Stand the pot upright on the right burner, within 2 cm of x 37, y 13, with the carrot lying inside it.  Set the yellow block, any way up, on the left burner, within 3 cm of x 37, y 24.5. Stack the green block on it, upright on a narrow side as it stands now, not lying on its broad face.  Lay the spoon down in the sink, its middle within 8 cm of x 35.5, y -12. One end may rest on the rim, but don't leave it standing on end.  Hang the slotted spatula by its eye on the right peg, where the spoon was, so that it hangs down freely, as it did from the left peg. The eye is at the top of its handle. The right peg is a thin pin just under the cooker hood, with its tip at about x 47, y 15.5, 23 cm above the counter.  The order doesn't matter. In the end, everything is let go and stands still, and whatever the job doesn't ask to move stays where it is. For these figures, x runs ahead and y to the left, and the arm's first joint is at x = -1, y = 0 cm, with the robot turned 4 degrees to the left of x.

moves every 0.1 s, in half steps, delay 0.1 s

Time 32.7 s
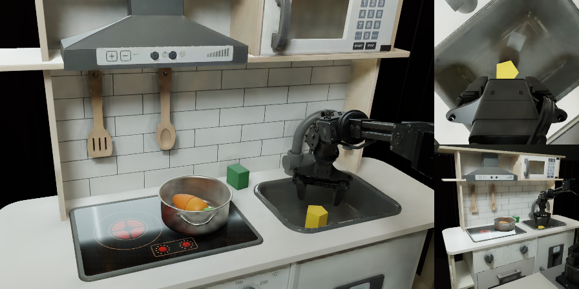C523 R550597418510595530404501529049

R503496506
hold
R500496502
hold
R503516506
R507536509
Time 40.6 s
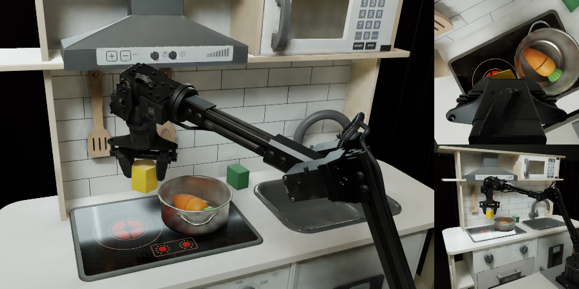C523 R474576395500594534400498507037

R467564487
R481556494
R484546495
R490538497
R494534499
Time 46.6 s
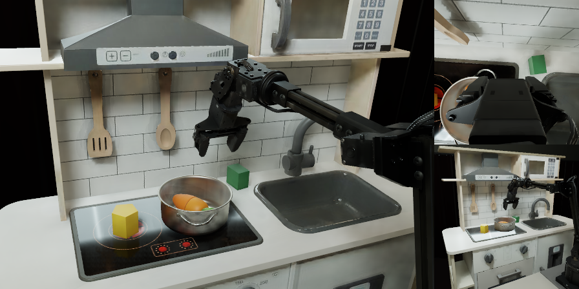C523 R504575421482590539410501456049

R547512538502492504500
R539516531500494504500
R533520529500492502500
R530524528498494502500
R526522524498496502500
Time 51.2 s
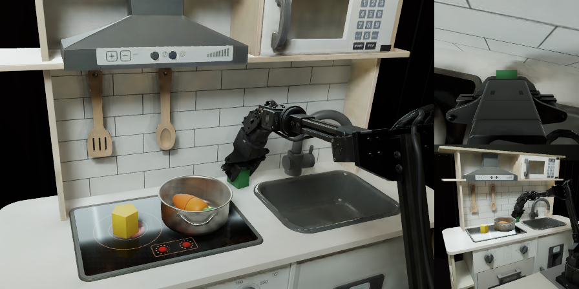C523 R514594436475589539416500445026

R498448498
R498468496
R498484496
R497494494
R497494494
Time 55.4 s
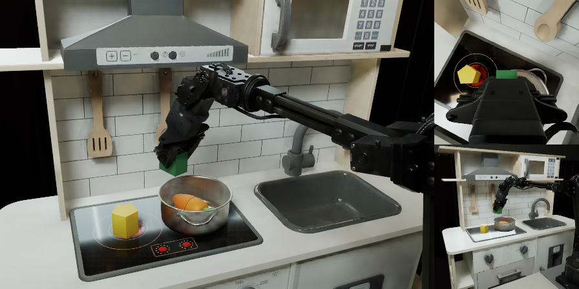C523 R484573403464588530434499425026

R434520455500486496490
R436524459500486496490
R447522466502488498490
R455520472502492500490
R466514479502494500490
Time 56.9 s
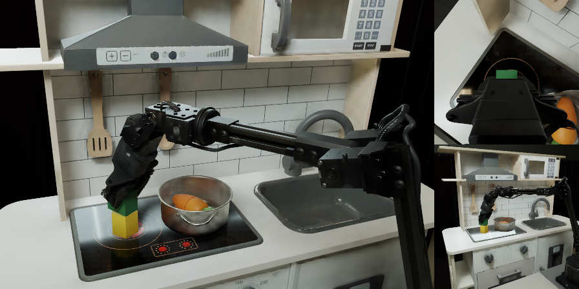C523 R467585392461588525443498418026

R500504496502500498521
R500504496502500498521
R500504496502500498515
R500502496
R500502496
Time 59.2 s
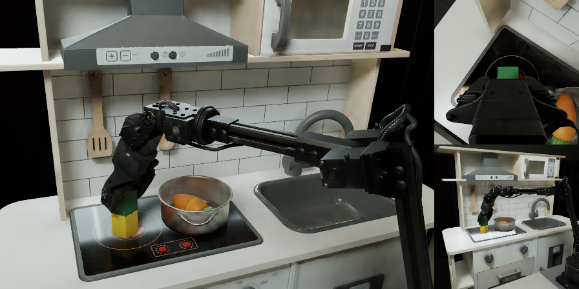C523 R467583391462589526443500418046

R533428513519514516490
R532452527524518522490
R531470531526520522494
R528478528526520520500
R531476529526520520500
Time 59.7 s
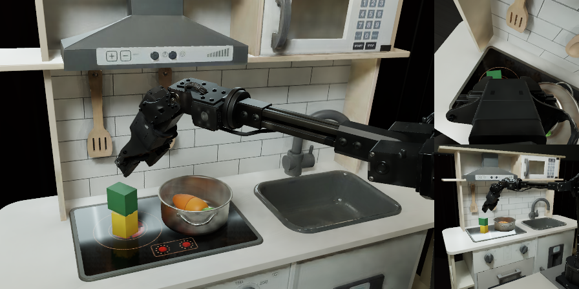C523 R473571395455576547433506426037

R531476529526520522500
R528476528524520522500
R528480528524520520500
R529480530526520520500
R531482529526520520500
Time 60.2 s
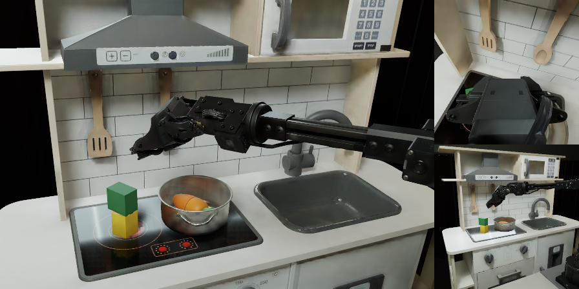C523 R478567402453554570420507441037

R529480530524520518500
R529480530524520518500
R523480538526520520500
R522482544526520518500
R517492533513514509500
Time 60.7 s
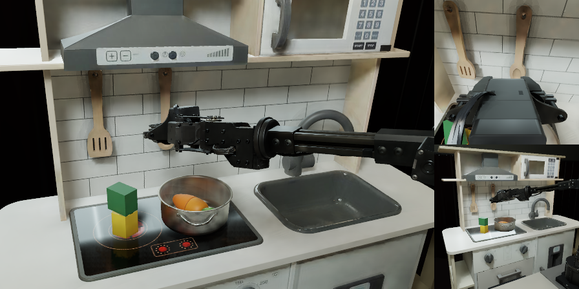C523 R483560409458526587410502457037

R509502531504508502500
R501500534504506502500
R503500538504508502500
R505498534504508504500
R506498528502506502500
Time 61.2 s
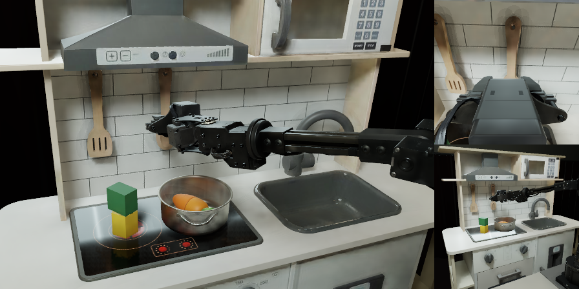C523 R483560415461519590408501461037

R504500524
R502498522
R500500522
R502500522
R504502518
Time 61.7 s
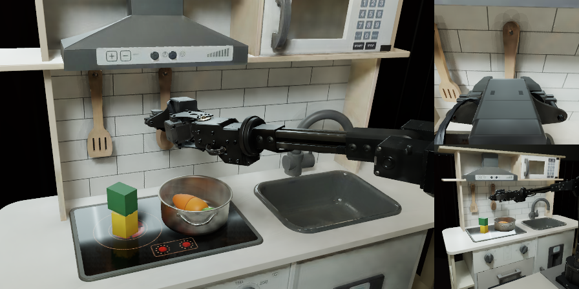C523 R482559419462517591408501462037

R505502514
R505502510
R507500507
R507500507
R507500507
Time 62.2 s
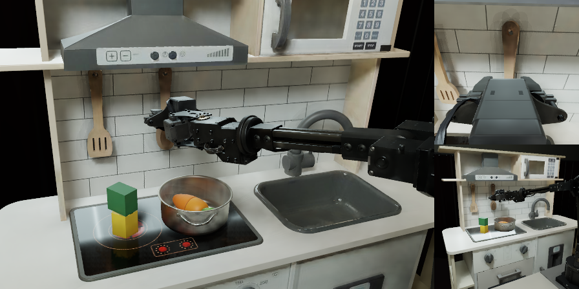C523 R482559420463517591408501462037

R507500507
R507500507
R507500507
R507500507
R504500506
R502500504
hold
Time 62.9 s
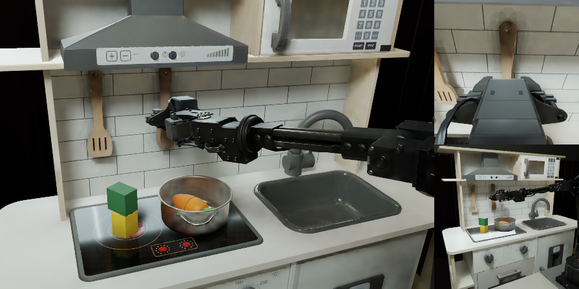C523 R482559421463518591407501463037

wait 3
R495500512
R492500525
R489504533
R489506535
R489504533
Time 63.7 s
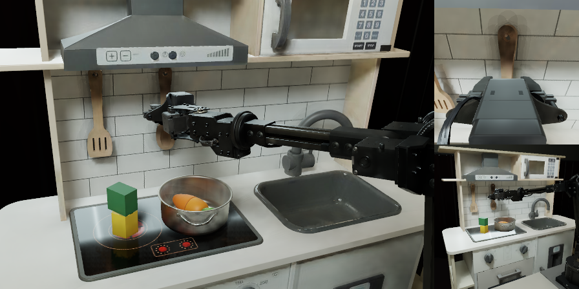C523 R480559426463517591407501463037

R491504531
R494506519500502500469
R499506508500502500469
R500502502500500500483
R500500500500500500490
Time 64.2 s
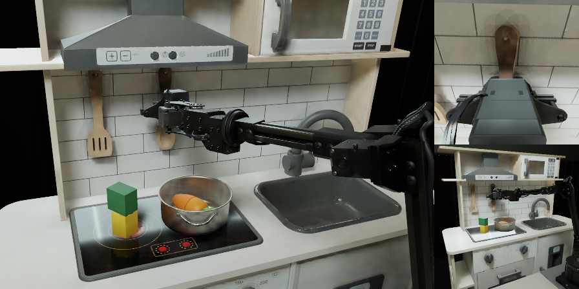C523 R479560430464518591407501463017

R500500500502500500490
R500500500502500500490
R497498484
R495494468
R496492472
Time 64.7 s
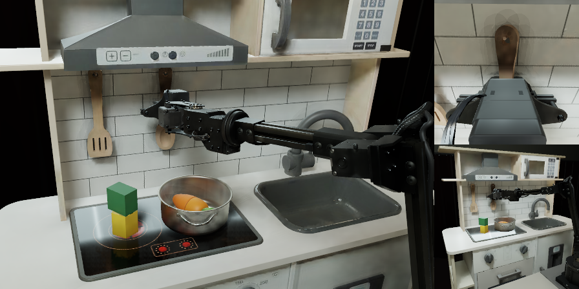C523 R479560430464518591407500463017

R497498470
R499498468
R499498468
R500498474
R502490478
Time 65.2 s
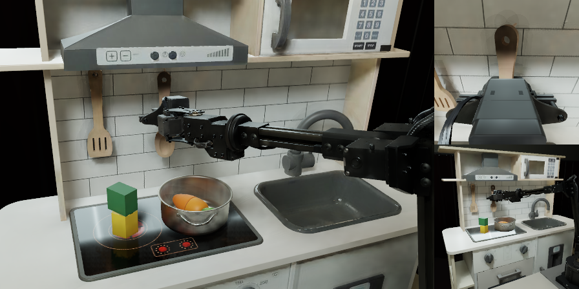C523 R479561425463520591407500462017

R502488478
R502490478
R502488478
R502490482
R501490486
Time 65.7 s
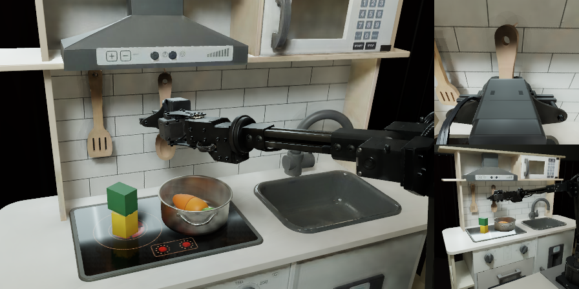C523 R480561421463519591407500462017

R499490490
R499494492
R499492494
R499492492
R499492492
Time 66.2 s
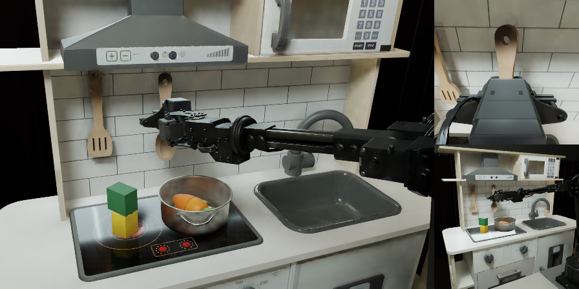C523 R480561421463519591407500462017

R499492494
R499492494
R499492494
R499492494
R499492494
R499494494
R502496498
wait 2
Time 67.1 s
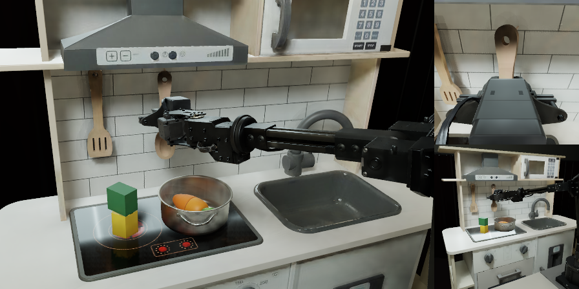C523 R480560420463518591407500462017

hold
R522502504492504501490
R543504508482508502490
R563502511474514504490
R575502512468518505490
R583502511466520505490
R583500511468520505490
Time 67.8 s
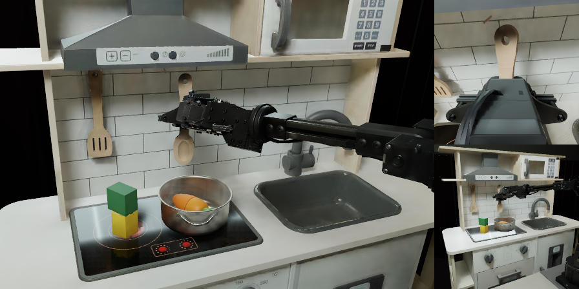C523 R490561420470536588405493470016

R581502511468520505490
R579502511466520505490
R577504511466520507490
R577504511468520507490
R575510512468520505490
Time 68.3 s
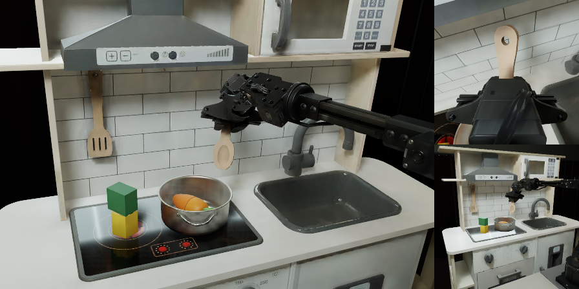C523 R508564421482561577402485489016

R573512512468518505490
R569516512468518505490
R569522512466520505490
R565524512466520505490
R565532514464518505490
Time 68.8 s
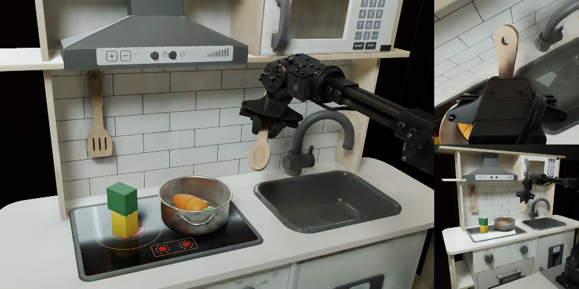C523 R524566422491580559402481510016

R563534515464518505490
R565532512464520505490
R563534513464518503490
R561534513464518503490
R561536513464518505490
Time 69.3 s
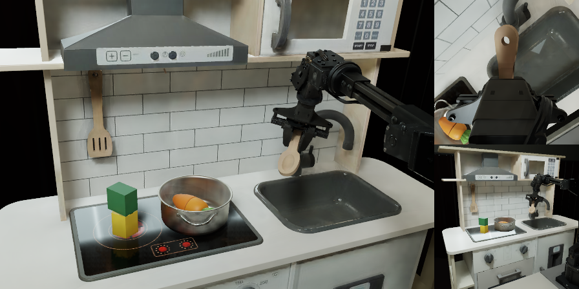C523 R539573423496594533406485530016

R561538513464518507490
R559546511464518507490
R557554511466518505490
R545568510468514505490
R533576507472512506490
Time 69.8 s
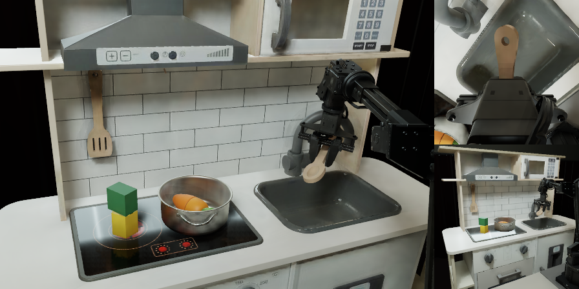C523 R552582424497600505412495547016

R522572504476512506490
R512572503482508504490
R506574501488506503490
R502570500490506505490
R502552502494504504490
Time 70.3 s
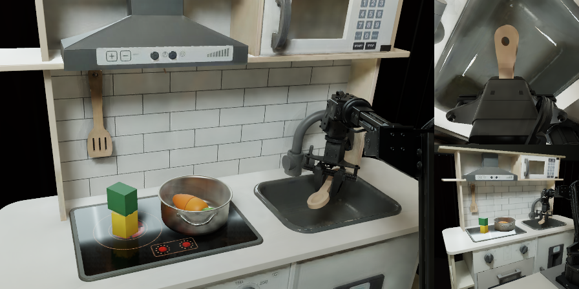C523 R555598424495599489415502552016

R502544504
R502540504
R500536502
R500530502
R502524502
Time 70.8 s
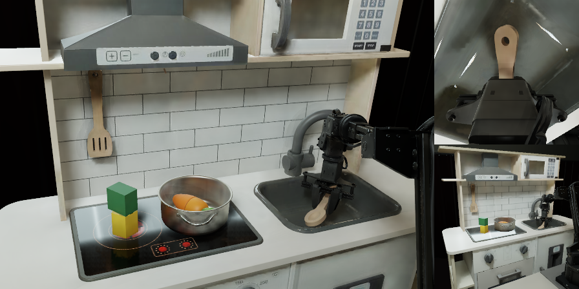C523 R555606424495599487415502553016

R502522504
R500522504
R500522504
R502522502
R502518502
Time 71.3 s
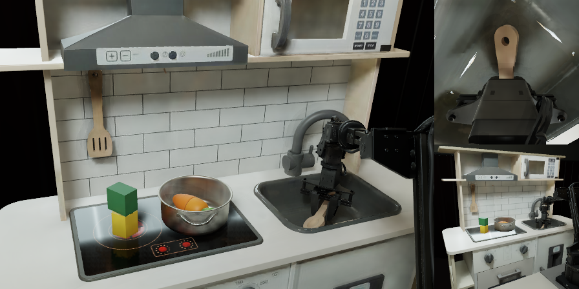C523 R555610424495599487415503553016

R502512502
R502508504
R500506504500502504520
R500508504500502504520
R500508504500502504515
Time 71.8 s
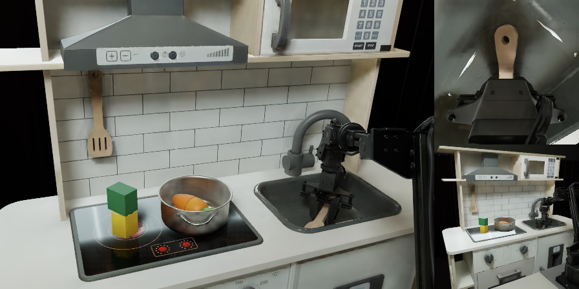C523 R555611424495599487415503553027

R502508504
R502506504
R502506504
R500506504
R500506504
R500506504
R500506504
R502506504
R502506502
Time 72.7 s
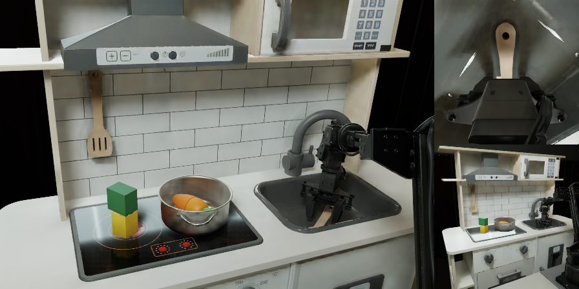C523 R555612424494599486415502553035

hold
hold
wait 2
R500474502
R500446502
R490410501510496499500
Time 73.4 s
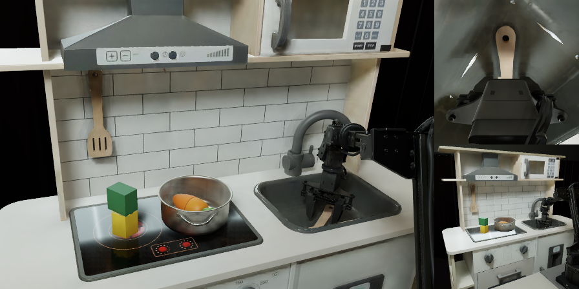C523 R555610425493599487416501554035

R482388496518492498500
R477370494530486495500
R477368494536484495500
R465384489536480495500
R459396485538480495500
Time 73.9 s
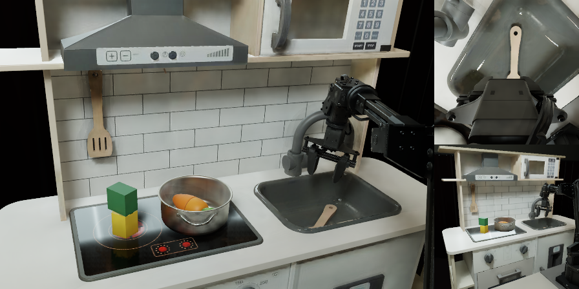C523 R552586425493600505413491549035

R446420483536480493500
R436440479536480493500
R450466482524486496500
R446476479522486496500
R438482479528488494500
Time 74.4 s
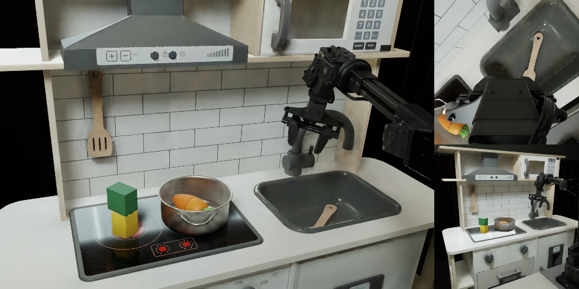C523 R541572422494596529407484533035

R438482479524488496500
R434482476524484496500
R430484476528484496500
R438484477524486496500
R434482476524486496500
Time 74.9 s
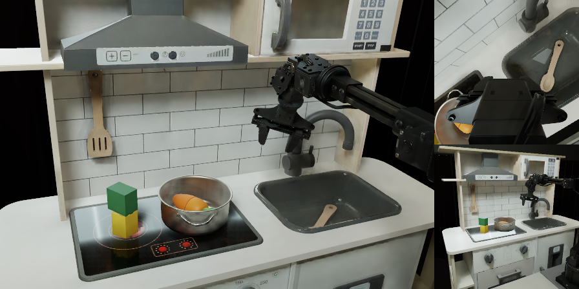C523 R527570418493588547404481520035

R430484476528486496500
R436486475524484496500
R434486474524484496500
R430484476528486496500
R436488475522486496500
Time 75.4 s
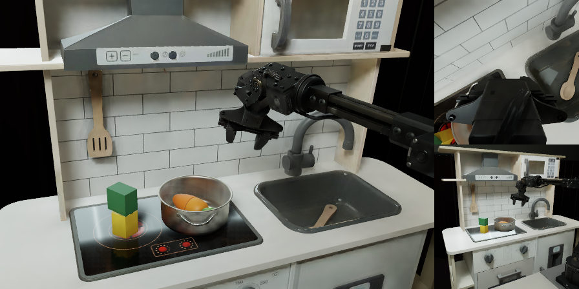C523 R512568415491576564402482508035

R434486474524484498500
R430488476528484496500
R436492477522484496500
R432490474522484496500
R428492476526486496500
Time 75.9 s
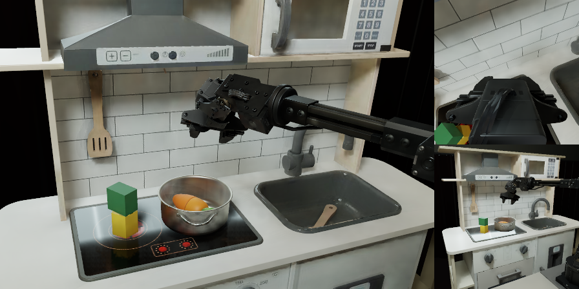C523 R498564411484561578402482494035

R434496476522486496500
R430496474524484494500
R426490476528484496500
R432494476522486496500
R432492476522486496500
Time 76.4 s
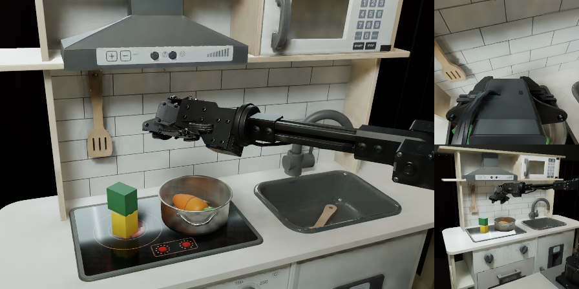C523 R483563407479545587402489482035

R426488474528484498500
R436492475524486496500
R432494478522486496500
R429490486526486498500
R431494486524486496500
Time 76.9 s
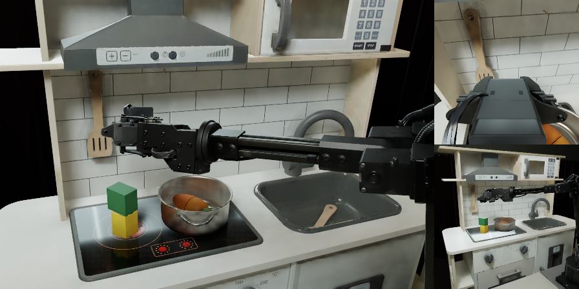C523 R468560404471527592405496471035

R450498504514492497500
R467496519508494499500
R480494524506496499500
R486496523506498497500
R490494523
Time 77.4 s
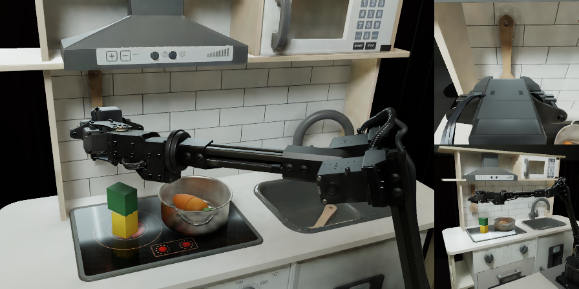C523 R458560405464520591407498463035

R495496514
R495498512
R495496512
R495498516
R495498516
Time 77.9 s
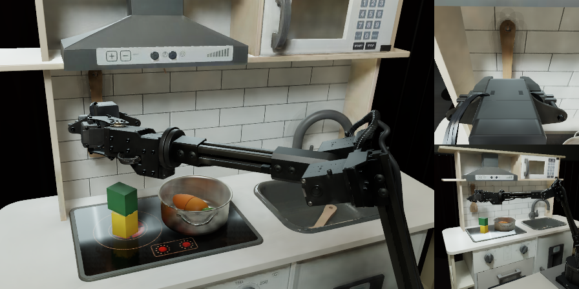C523 R456559408464518592407500463035

R495498512
R497498506
hold
hold
hold
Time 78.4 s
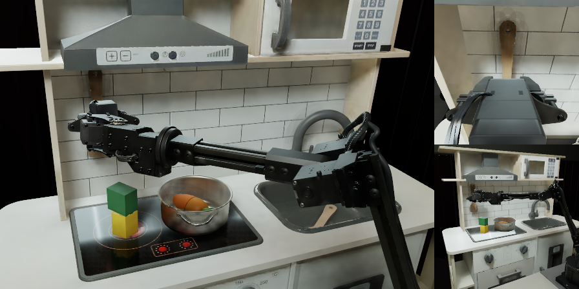C523 R455559410464518592407501463035

hold
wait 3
R497502512
R492500523
R491504531
R489506531
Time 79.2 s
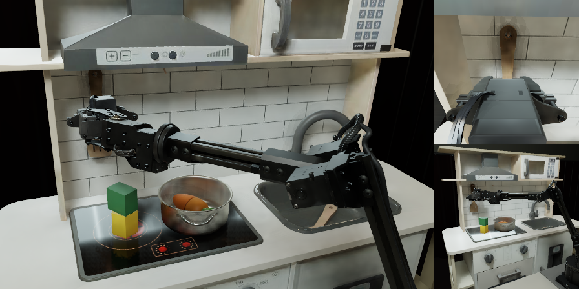C523 R454558413464517592407501463035

R489506531
R488506529
R493506517500500500471
R499506506500500500471
R500502500500500500483
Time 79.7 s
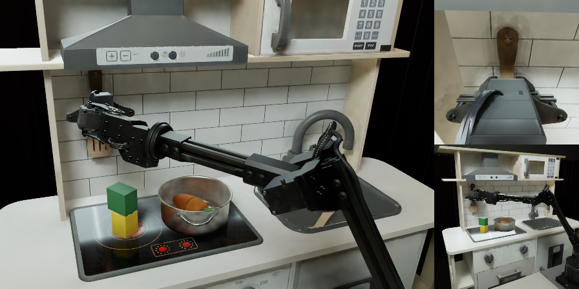C523 R452559419464518592407501463020

R500502500500500500490
R500498498500500500490
R500498498500500500490
R498496482
R497494468
R498492472
R502498472
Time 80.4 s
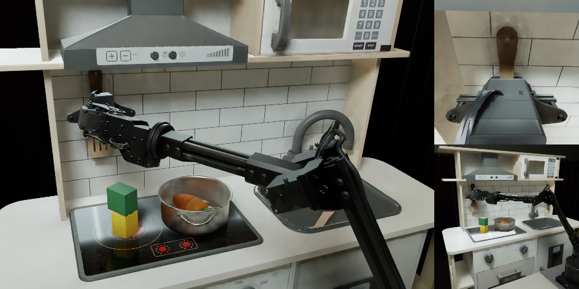C523 R453559418464518591407500463017

R503496468
R503498466
R504496474
R500496474
R504490478
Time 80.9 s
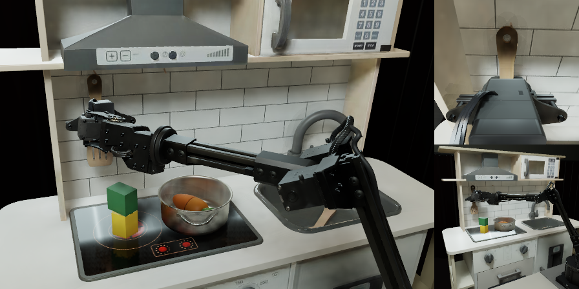C523 R453561413463520591407501462017

R506486477
R506488477
R504488482
R503488486
R501490492
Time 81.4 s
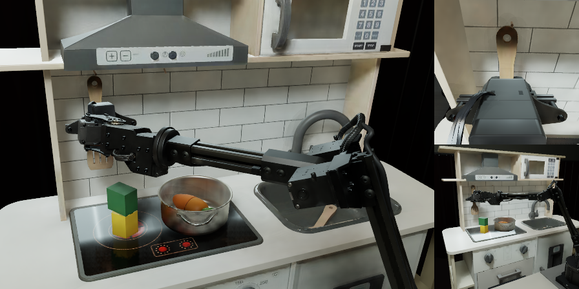C523 R454560411463520591407501462017

R499492492
R501492492
R501492494
R499492492
R501492492
R501490492
R499490492
R499492492
R501492494
R501490492
R499492492
R499492492
R501490494
R501490492
R501490492
R499490492
R499492492
R501492494
R501492494
R499492492
R499492492
R501490492
R501492494
R528492504504504502490
R557494511502506502490
R553488512
R562480517504506504490
